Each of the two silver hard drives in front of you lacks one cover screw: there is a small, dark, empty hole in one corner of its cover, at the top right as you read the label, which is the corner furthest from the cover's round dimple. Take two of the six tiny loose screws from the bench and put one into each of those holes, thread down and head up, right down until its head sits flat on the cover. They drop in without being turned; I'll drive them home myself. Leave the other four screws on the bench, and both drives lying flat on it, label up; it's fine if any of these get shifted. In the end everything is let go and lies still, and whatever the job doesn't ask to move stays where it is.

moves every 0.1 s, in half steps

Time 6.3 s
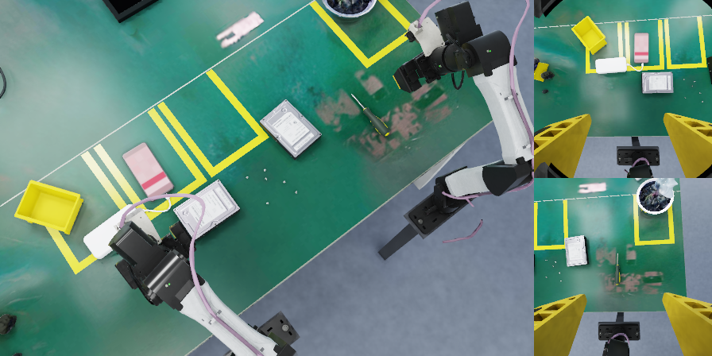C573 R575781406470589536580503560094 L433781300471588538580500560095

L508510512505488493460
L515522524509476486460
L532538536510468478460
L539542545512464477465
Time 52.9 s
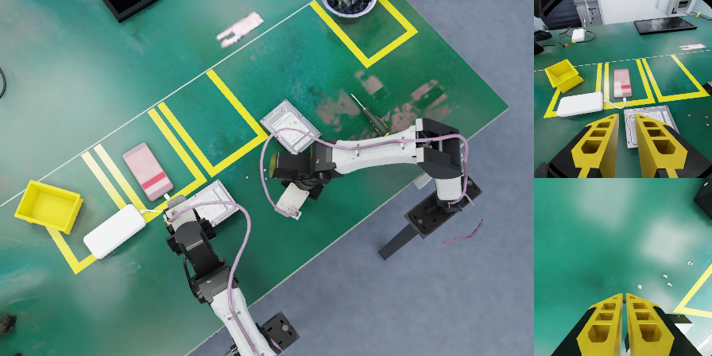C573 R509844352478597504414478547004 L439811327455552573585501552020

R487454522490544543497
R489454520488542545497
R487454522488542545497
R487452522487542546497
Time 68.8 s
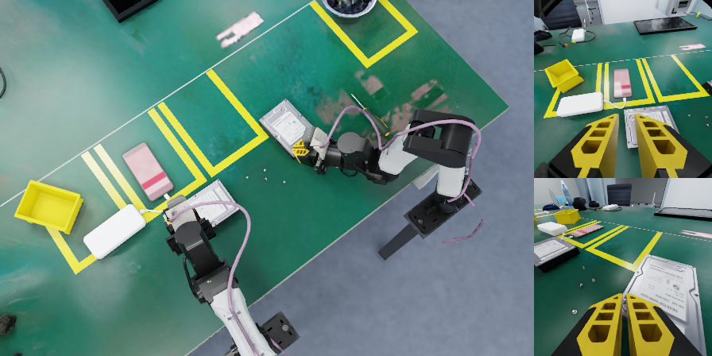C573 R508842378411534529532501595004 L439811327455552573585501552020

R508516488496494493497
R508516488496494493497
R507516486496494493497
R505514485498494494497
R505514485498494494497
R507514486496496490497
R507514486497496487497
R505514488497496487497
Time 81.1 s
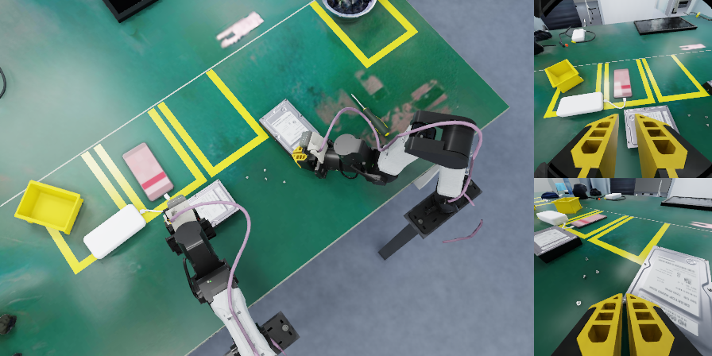C573 R508845376413541526529500596004 L439811327455552573585501552020

R500490500
R500490500
R500490500
R502492499500500503497
R503496500500500500497
R503496500
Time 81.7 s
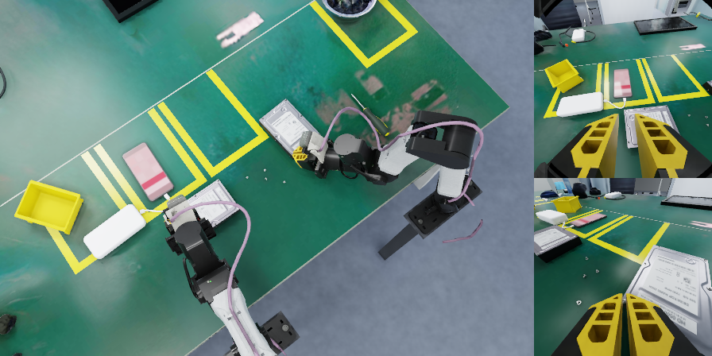C573 R508845376413542526529500596004 L439811327455552573585501552020

R502496499
R502496499
R500496500
R500494500
R499496498
R500496497
R500496500
R500494500
R500496500
R500496500
R500496500
R499494498
R499496498
R500494500
R500496500
R500496500
R499496498
R499496498
R499496498
R500496500
R500494500
R500496500
R500496500
R500496500
R496498501502500506497
R491502502504500510497
R490502504502500511497
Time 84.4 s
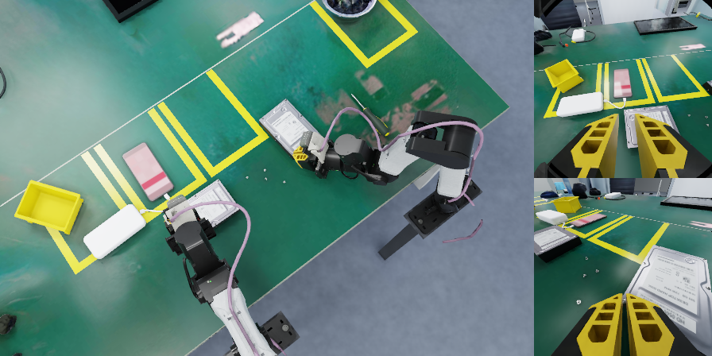C573 R508845376413541526529500596004 L439811327455552573585501552020

R490502504504500510497
R491502502502500506497
R499502498500500500497
R504502499498500494497
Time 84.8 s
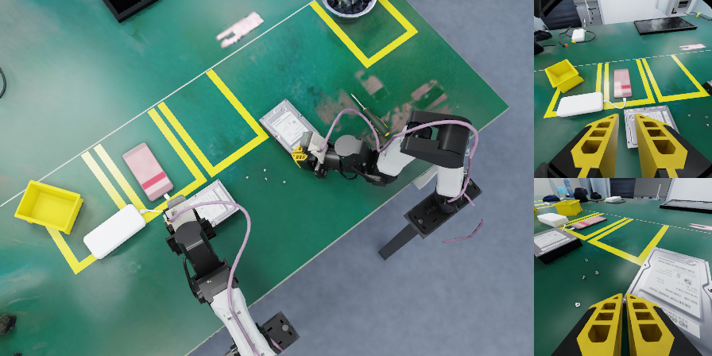C573 R508846376412539527529500596004 L439811327455552573585501552020

R504502499
R504502499
hold
hold
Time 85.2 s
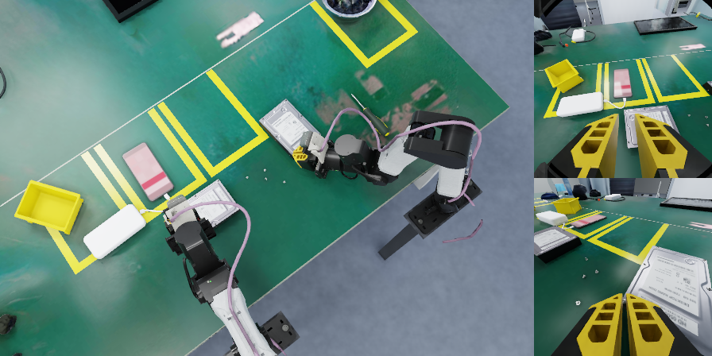C573 R508845376413541527529500596004 L439811327455552573585501552020

hold
R494504500501498504497
R489504499502498509497
R486504499502498511497
R489502499504498510497
R490502501501498507497
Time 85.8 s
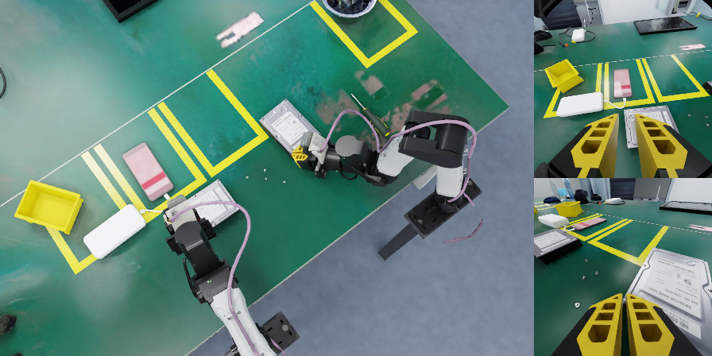C573 R508846376411538527529500596004 L439811327455552573585501552020

R497502500499500498497
R503502500496500493497
R504504499498500491497
R503504500498500494497
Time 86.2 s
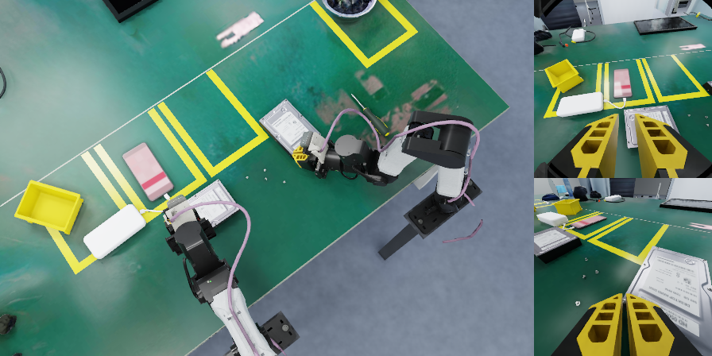C573 R508846376412540527529500596004 L439811327455552573585501552020

R499504498
R499504498
R499504498
hold
R500504500
R500504500
R499504498
R499504498
R499504498
R499504498
hold
R500504500
hold
R500504500
R499504498
R499504498
R499504498
R499504498
R499504498
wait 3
R497490500500500503497
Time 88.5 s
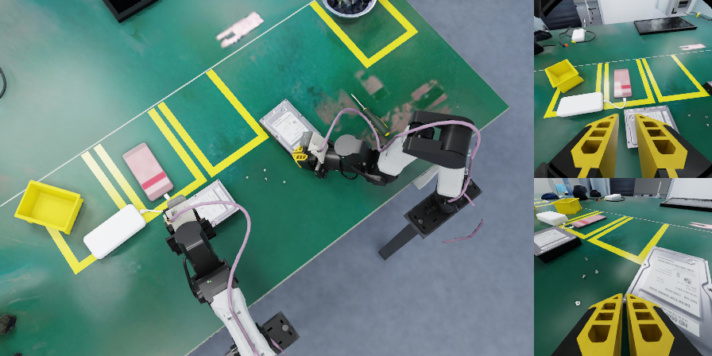C573 R508846376412540527529500596004 L439811327455552573585501552020

R496476501502500506497
R496476501502500506497
R496478501502500506497
R496478501501500507497
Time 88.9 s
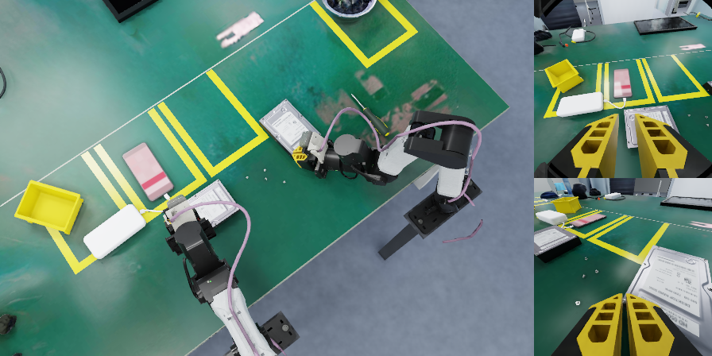C573 R508846376413541526529500596004 L439811327455552573585501552020

R497476503502500509497
R497476503502500509497
R496476501502500509497
R497478500502500509497
R497478500502500509497
R496476501502500509497
R496478501502500509497
R499482498501500504497
R502488499500500503497
R504494499500500500497
R503494500
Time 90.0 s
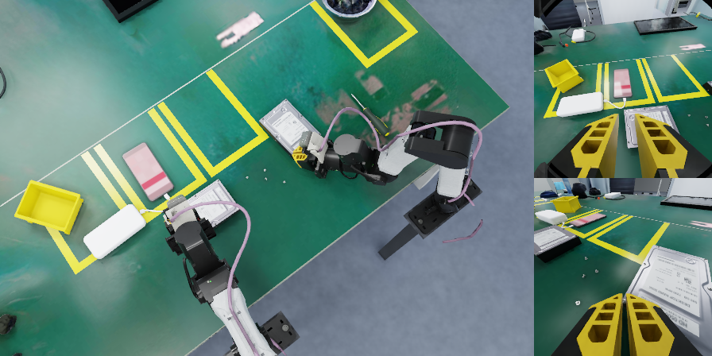C573 R508846376413542526529500596004 L439811327455552573585501552020

R502494499
R503494497
R502494499
R503494500
R503494500
R503494500
R502494499
R503494497
R503494497
R503494500
R503494500
R502494499
R502494499
R502494499
R503494500
R502494499
R502494499
R502494499
R503494500
R503494500
R502494499
R502494499
R502494499
R502494499
R502494499501500502517
R503494500501500502517
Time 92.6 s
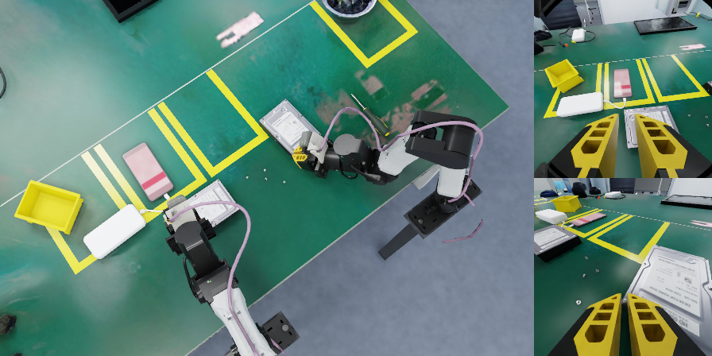C573 R508846375413542526528500596013 L439811327455552573585501552020

R503494500501500502513
R503494503
R501494502
R501494502
R503494503
R501494504
R503494503
R501494502
R501494502
R501494502
R501494502
R501494502
R503494503
R503494503
R501494504
R500494503
R500494503
R500494503
R501494502
R501494502
R501494502
R500494503
R500494503
R500494503
R500494503
R500494503
R501494502
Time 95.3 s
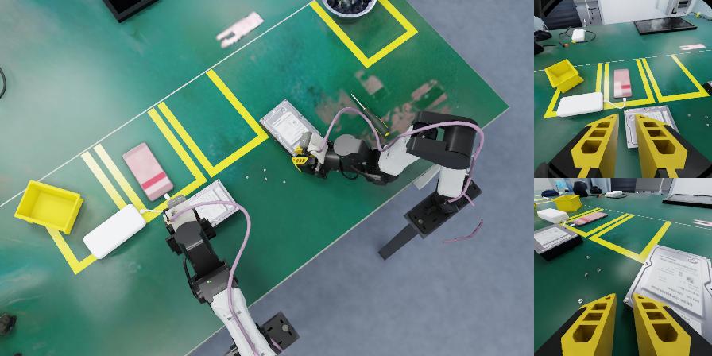C573 R508846375413543525528500596019 L439811327455552573585501552020

R500494503
R498494501
R498494501
R498494501
R497482503502500506500
R494470502502500509500
R490450504505500515500
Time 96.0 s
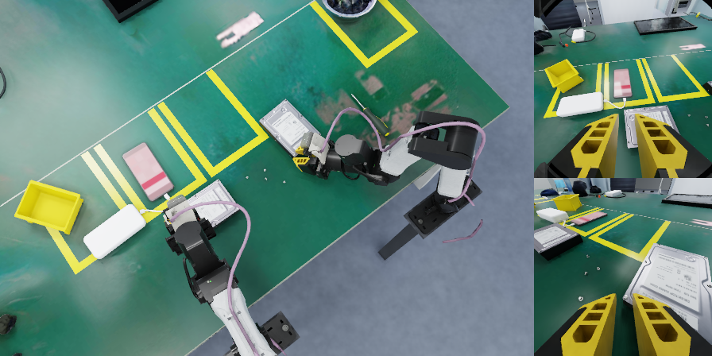C573 R509845375413543526528500596019 L439811327455552573585501552020

R485430505506500522500
R497448500502500506500
R512476495497500487500
R529484491490500474500
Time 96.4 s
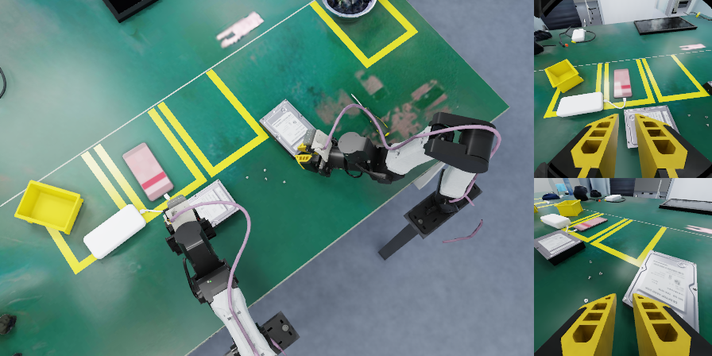C573 R511840375414544526529500596019 L439811327455552573585501552020

R538484488489500469500
R544474486491498471500
R544472483492498473500
R529482488493498480500
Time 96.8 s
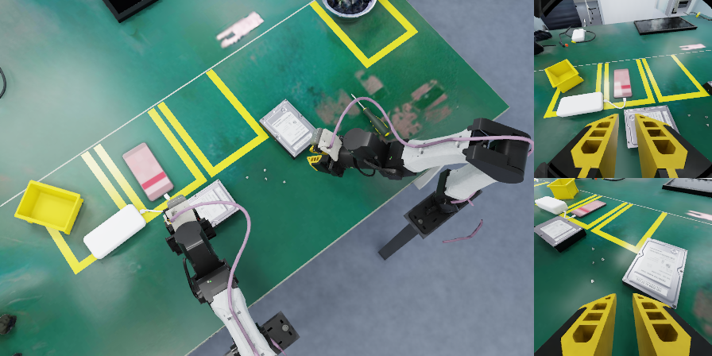C573 R519837372421557524529500596019 L439811327455552573585501552020

R528486489493498482500
R523484490495498485500
R521470490496498490500
R505462496
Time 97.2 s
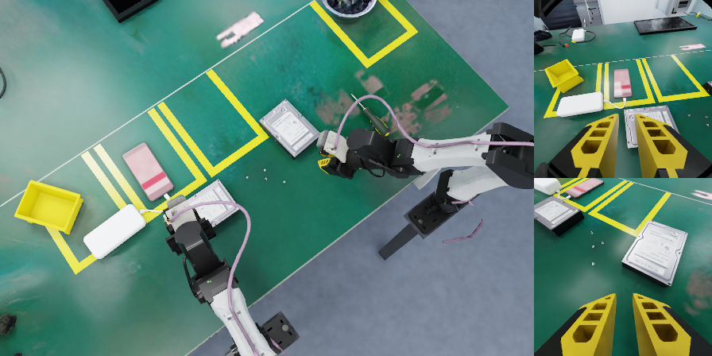C573 R526838370428566522529500596019 L439811327455552573585501552020

R490446501501498507500
R484432503503498513500
R480434504503498516500
R476440505503498516500
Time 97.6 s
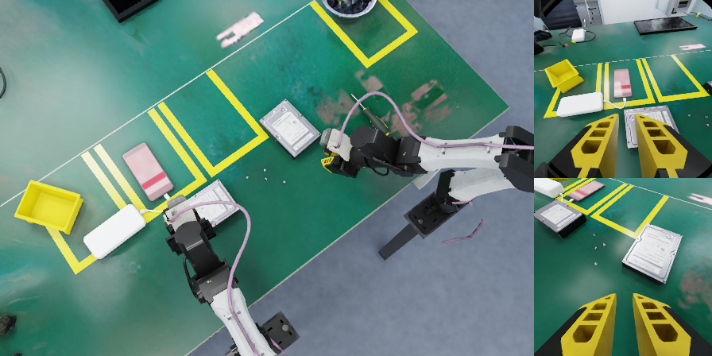C573 R527834370428566522529500596019 L439811327455552573585501552020

R476458505503498513500
R477466504502498511500
R476464505502498511500
R476464505502498511500
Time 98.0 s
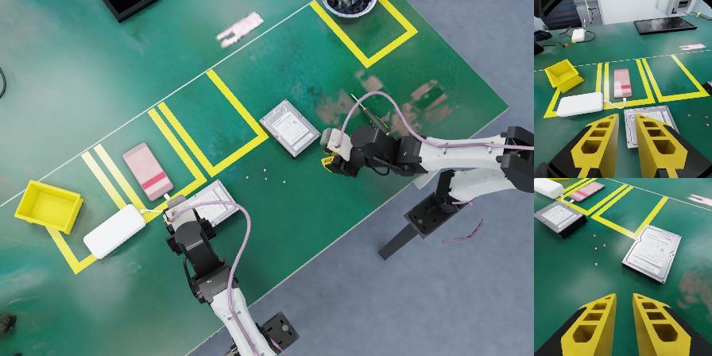C573 R527834370429567522529500596019 L439811327455552573585501552021

R476462505503498513500
R474462507503498513500
R473462505503498513500
R473460505503498513500
R474462507503498513500
R473460505503498513500
R473460505503498513500
R473460505503498513500
R473460505503498513500
R473460505503498513500
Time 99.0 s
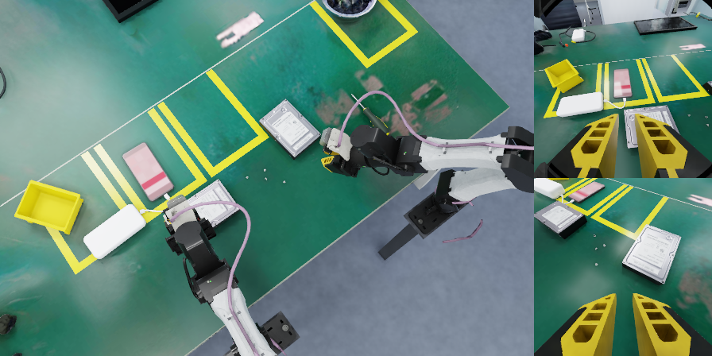C573 R527833370428566522529500596019 L439811327455552573585501552021

R476466505503498513500
R481474503502498511500
R481476503502498511500
R483476504502498511500
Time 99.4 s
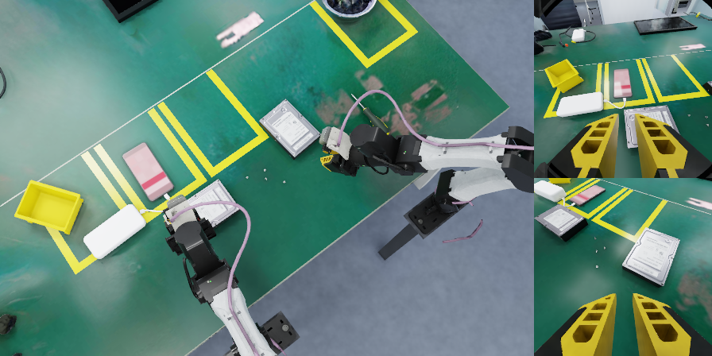C573 R526832370428566522529500596019 L439811327455552573585501552021

R483476504504500510500
R483476504504500510500
R483476504502500511500
R483476504502500511500
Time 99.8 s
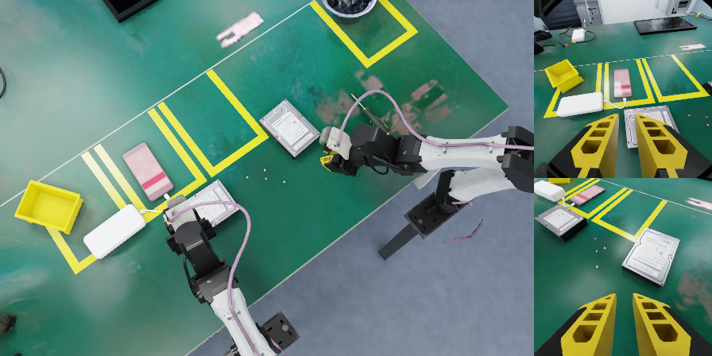C573 R526832370428566522529500596019 L439811327455552573585501552021

R481476503502498511500
R481476503502498511500
R481476503502498511500
R481476503502498511500
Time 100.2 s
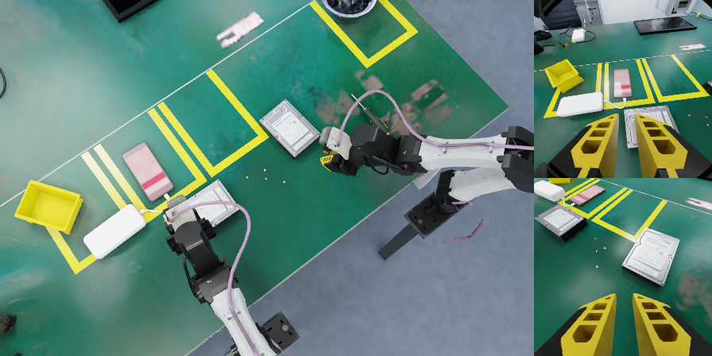C573 R526832370428566522529500596019 L439811327455552573585501552021

R481476503502498511500
R483476504504500510500
R483476504504500510500
R481476503502498511500
R483476504501498510500
R481476503502498511500
R481476503502498511500
done
